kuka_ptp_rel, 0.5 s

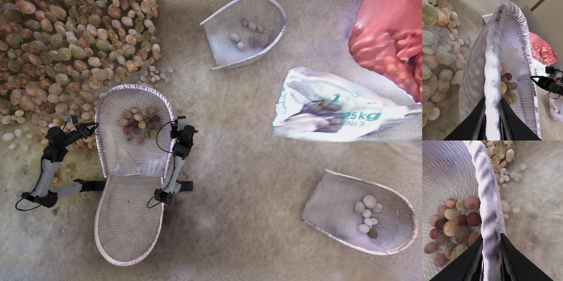R joints -19 83 76 -38 -47 0, 391 -316 286, 70 53 -48, 27 -82 -51, 20. L joints -18 80 79 -24 28 -35, 375 105 353, 61 -70 -36, -34 -65 68, 19. Camera 161 -542 1433, 12 0 -99, 0 -100 0

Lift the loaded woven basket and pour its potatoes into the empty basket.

R: PTP_REL {A1 5.03, A2 -9.98, A3 -7.38, A4 0.35, A5 3.19, A6 2.43}
R: GRIP(0.0)
L: PTP_REL {A1 5.17, A2 -13.10, A3 -11.08, A4 -1.06, A5 3.95, A6 1.01}
L: GRIP(0.0)
